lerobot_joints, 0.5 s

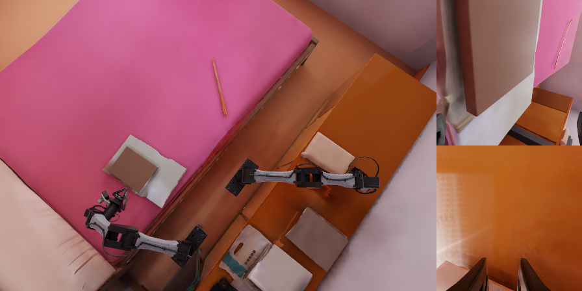R joints -145 161 147 -51 -19 39, -475 -632 354, -13 -50 -86, -4 87 -50, 25. L joints 20 156 117 -68 56 19, 461 250 319, 13 -84 -53, 10 -53 85, 98. Camera 56 -87 1728, 12 -15 -98, -79 -62 0
{"right_j1.pos": -144.8, "right_j2.pos": 161.2, "right_j3.pos": 146.6, "right_j4.pos": -50.8, "right_j5.pos": -19.5, "right_j6.pos": 39.3, "right_grip.pos": 26, "left_j1.pos": 20.4, "left_j2.pos": 156.3, "left_j3.pos": 116.9, "left_j4.pos": -67.6, "left_j5.pos": 56.2, "left_j6.pos": 19.4, "left_grip.pos": 100}

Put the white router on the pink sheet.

{"right_j1.pos": -141.5, "right_j2.pos": 161.0, "right_j3.pos": 146.1, "right_j4.pos": -59.0, "right_j5.pos": -20.0, "right_j6.pos": 38.0, "right_grip.pos": 26, "left_j1.pos": 20.4, "left_j2.pos": 156.3, "left_j3.pos": 116.9, "left_j4.pos": -67.6, "left_j5.pos": 56.2, "left_j6.pos": 19.4, "left_grip.pos": 100}
